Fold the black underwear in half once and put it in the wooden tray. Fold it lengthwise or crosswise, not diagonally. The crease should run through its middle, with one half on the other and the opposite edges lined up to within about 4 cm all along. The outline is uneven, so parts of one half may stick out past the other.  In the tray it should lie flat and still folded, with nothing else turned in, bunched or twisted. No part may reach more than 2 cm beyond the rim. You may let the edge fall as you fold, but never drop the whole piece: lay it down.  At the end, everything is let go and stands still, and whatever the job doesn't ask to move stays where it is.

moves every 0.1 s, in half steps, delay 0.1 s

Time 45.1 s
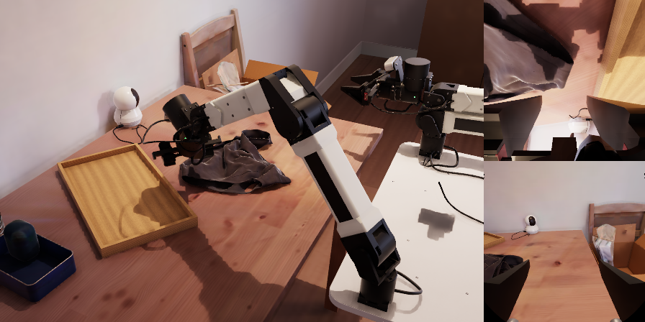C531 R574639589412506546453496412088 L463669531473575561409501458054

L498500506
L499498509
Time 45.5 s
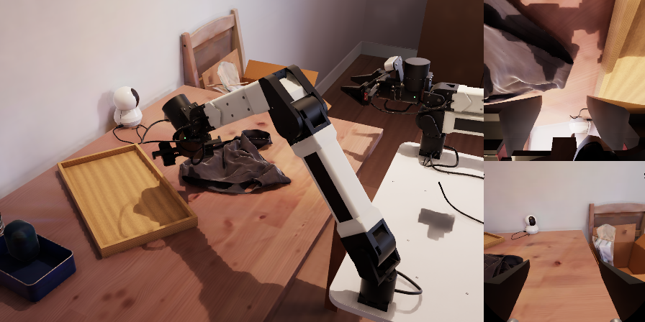C531 R574639589412506546453496412088 L463669531474575561409501459054

L499498504
hold
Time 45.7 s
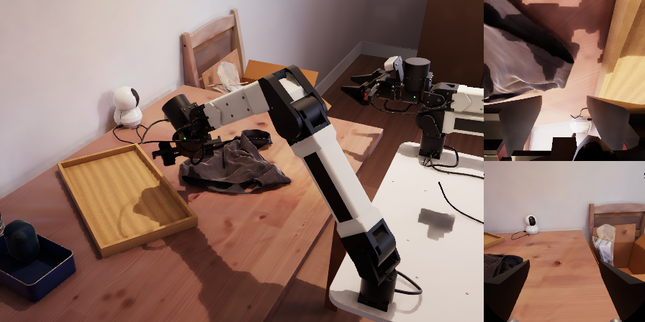C531 R574639589412506546453496412088 L463669531474574562409501460054

hold
hold
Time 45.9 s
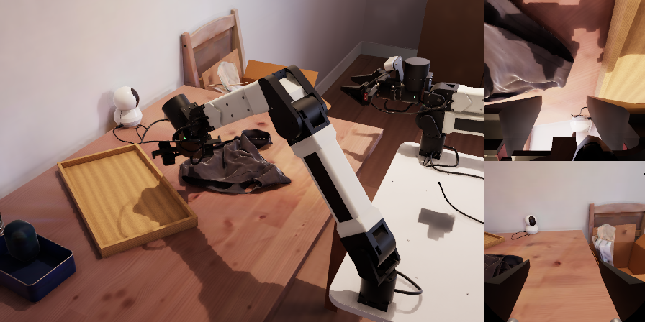C531 R574639589412506546453496412088 L463669531474574562408501460054

hold
L499510502
L499518502
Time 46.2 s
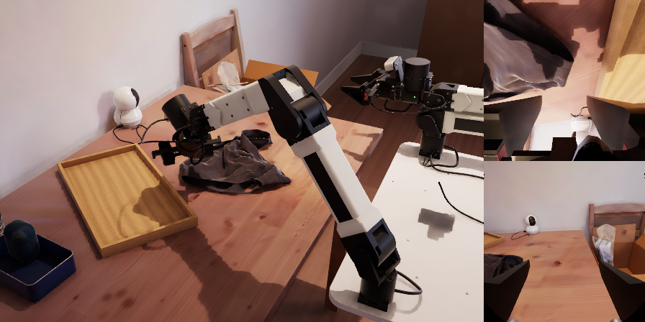C531 R574639589412506546453496412088 L462669532474574562408501460054

L499532502500502500500
L500536503
